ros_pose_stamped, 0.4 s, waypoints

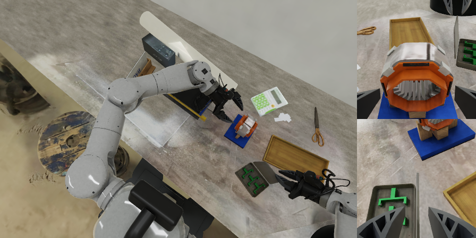R 405 -339 117, 11 72 -69, 91 -35 -22, 25. L 529 -58 133, -3 -88 -47, -100 4 -1, 84. Camera 119 -26 954, 28 20 -94, 57 -82 0
right_pose: {position: {x: 0.4045, y: -0.3393, z: 0.1169}, orientation: {x: -0.781, y: -0.483, z: -0.257, w: 0.301}}
right_gripper: {position: 0.0250}
left_pose: {position: {x: 0.5289, y: -0.0579, z: 0.1327}, orientation: {x: 0.591, y: -0.620, z: 0.360, w: 0.370}}
left_gripper: {position: 0.0842}

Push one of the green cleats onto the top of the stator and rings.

right_pose: {position: {x: 0.4033, y: -0.3423, z: 0.1177}, orientation: {x: -0.782, y: -0.481, z: -0.258, w: 0.300}}
right_gripper: {position: 0.0258}
left_pose: {position: {x: 0.5289, y: -0.0579, z: 0.1324}, orientation: {x: 0.592, y: -0.620, z: 0.360, w: 0.369}}
